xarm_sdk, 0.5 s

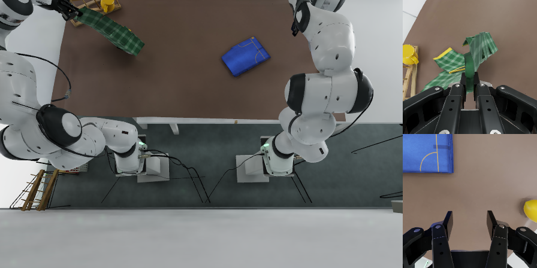R 504 -446 229, 0 0 -100, 54 -84 0, 51. L 453 512 387, 34 -33 -88, -87 -47 -16, 12. Camera -237 15 1139, 25 0 -97, 1 -100 0
right.set_servo_cartesian([503.8, -446.3, 229.4, 179.7, 0.0, 32.6])
right.set_gripper_position(491)
left.set_servo_cartesian([452.7, 511.6, 386.9, -169.5, -26.6, -66.3])
left.set_gripper_position(113)

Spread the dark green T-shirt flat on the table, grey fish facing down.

right.set_servo_cartesian([503.9, -446.2, 229.4, 179.8, 0.0, 32.6])
right.set_gripper_position(495)
left.set_servo_cartesian([419.5, 576.6, 498.0, -165.2, -32.5, -34.3])
left.set_gripper_position(0)
